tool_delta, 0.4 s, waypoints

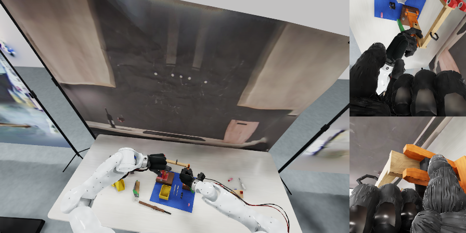R 99 1033 531, 22 56 80, 96 2 -28, 18, tips -2 -125 182, -7 -162 181, -4 -125 121, 9 -127 110, 20 -126 101. L -51 853 423, 26 91 -32, 82 -3 57, 25, tips 2 123 185, -2 166 184, 1 125 124, 13 124 111, 23 124 101. Camera 1274, 1 71 71, 100 -1 0

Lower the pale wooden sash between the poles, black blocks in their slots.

R489500507500500500482t500499500i500500500l500500500 L500500500500500500504i500499500l500500500
